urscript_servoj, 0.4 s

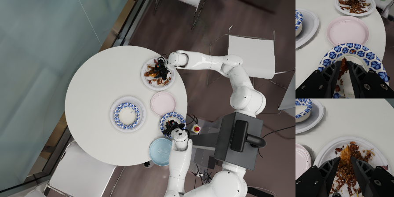R joints -74 -33 68 -88 32 50 30, 493 -332 68, 47 25 -85, 47 -89 0, 24. L joints 42 -48 2 -122 -84 38 45, 296 -37 52, 35 -41 -84, -77 -64 -1, 13. Camera 396 123 1346, 7 -21 -98, -95 -31 0
servoj([-1.2900, -0.5785, 1.1881, -1.5274, 0.5594, 0.8655, 0.5204]) # right
rq_move(170) # right
servoj([0.7254, -0.8447, 0.0411, -2.1358, -1.4616, 0.6562, 0.7789]) # left
rq_move(209) # left

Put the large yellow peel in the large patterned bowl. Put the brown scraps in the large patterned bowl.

rq_move(194) # right
servoj([0.7598, -0.8718, 0.0942, -2.0394, -1.3678, 0.5975, 0.7100]) # left
rq_move(164) # left
